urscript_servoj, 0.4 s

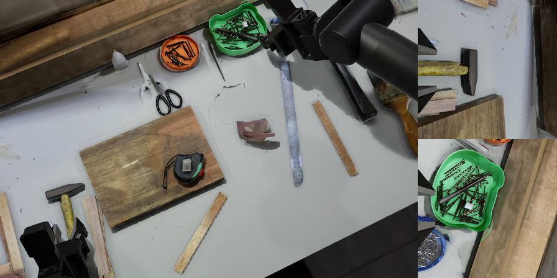R joints -55 -49 61 -74 -68 47 -10, 599 -350 79, 57 3 -82, 25 -96 13, 32. L joints -16 72 -57 -121 76 9 40, 397 258 55, 70 -10 -71, -14 -99 0, 38. Camera 204 15 968, 25 -13 -96, -45 -89 0
servoj([-0.9585, -0.8604, 1.0577, -1.3001, -1.1921, 0.8250, -0.1825]) # right
rq_move(177) # right
servoj([-0.2748, 1.2522, -1.0034, -2.1069, 1.3349, 0.1630, 0.7020]) # left
rq_move(164) # left

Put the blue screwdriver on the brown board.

servoj([-0.8076, -0.9202, 0.8872, -1.3640, -1.3085, 0.8139, -0.2817]) # right
rq_move(176) # right
rq_move(165) # left
